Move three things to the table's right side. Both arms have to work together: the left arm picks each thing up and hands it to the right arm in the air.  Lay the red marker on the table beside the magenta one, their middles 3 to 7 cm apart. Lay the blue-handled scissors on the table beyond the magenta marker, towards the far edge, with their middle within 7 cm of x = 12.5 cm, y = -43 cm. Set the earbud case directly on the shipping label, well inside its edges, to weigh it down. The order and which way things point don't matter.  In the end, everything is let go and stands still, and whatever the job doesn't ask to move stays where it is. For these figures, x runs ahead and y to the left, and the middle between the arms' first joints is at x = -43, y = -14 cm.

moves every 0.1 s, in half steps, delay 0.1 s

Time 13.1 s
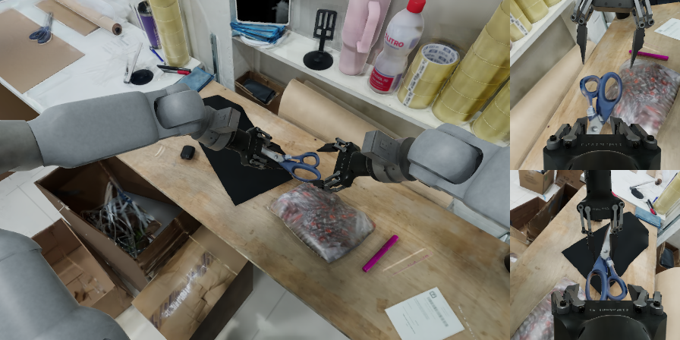C556 R531654357448572546531466589077e612564251 L519663366574567507479533408036e395582308

R494504506 L514500491
R497502503 L503504497
L500502500
hold
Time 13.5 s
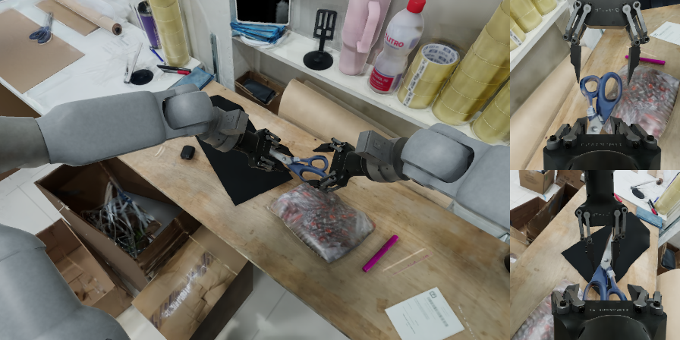C556 R530655358448572546531466589077e611564253 L523662364575566506477534409036e397581309

R490508508
R482516514501500497500
R475526519
R471532522
R478528518
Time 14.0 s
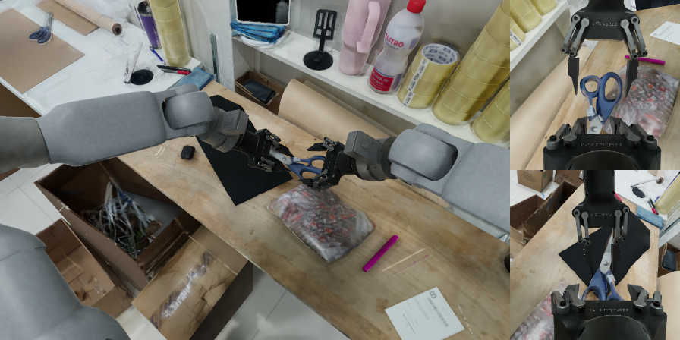C556 R527659361449573546531465588077e608565257 L523663364575566506477534409036e397581309

R485520511
R492508507500500500460
R496502501500500500460
R499498503500500500460
